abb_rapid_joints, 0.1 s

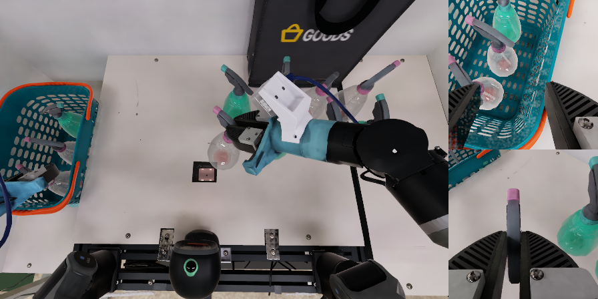R joints 19 76 -53 53 41 -60, 296 -46 204, 37 69 -62, 79 -58 -18, 12. L joints 53 56 -29 -37 44 58, 212 414 121, 60 14 -79, 29 -96 5, 62. Camera 140 -26 583, 28 1 -96, 1 -100 -1
T_ROB_R: MoveAbsJ [18.5,76.4,-53.0,52.7,41.5,-59.7], vmax, fine, tool0;
T_ROB_R: g_MoveTo 12.0;
T_ROB_L: MoveAbsJ [52.9,55.5,-29.2,-36.6,43.5,57.7], vmax, fine, tool0;
T_ROB_L: g_MoveTo 62.3;

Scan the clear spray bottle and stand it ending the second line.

T_ROB_R: MoveAbsJ [18.0,77.6,-54.5,48.4,42.0,-62.4], vmax, fine, tool0;
T_ROB_R: g_MoveTo 0.0;
T_ROB_L: MoveAbsJ [54.1,61.0,-30.0,-34.1,36.6,53.6], vmax, fine, tool0;
